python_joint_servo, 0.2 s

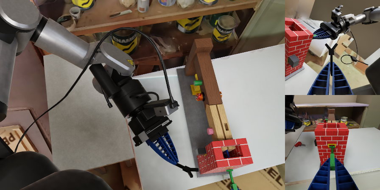R joints 27 -80 10 -126 -4 -21 -46, 320 -187 135, 62 74 -26, 77 -64 0, 9. L joints -76 68 -100 -105 14 -46 15, 269 -14 171, -20 -97 -16, -86 10 51, 5. Camera 152 -21 775, 29 28 -91, 69 -72 0
right.servo_j([0.464, -1.393, 0.174, -2.196, -0.077, -0.359, -0.801])
right.gripper.move(0.009)
left.servo_j([-1.324, 1.188, -1.743, -1.836, 0.245, -0.798, 0.260])
left.gripper.move(0.005)

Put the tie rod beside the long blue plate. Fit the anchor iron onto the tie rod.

right.servo_j([0.454, -1.391, 0.182, -2.200, -0.075, -0.351, -0.800])
right.gripper.move(0.000)
left.gripper.move(0.000)
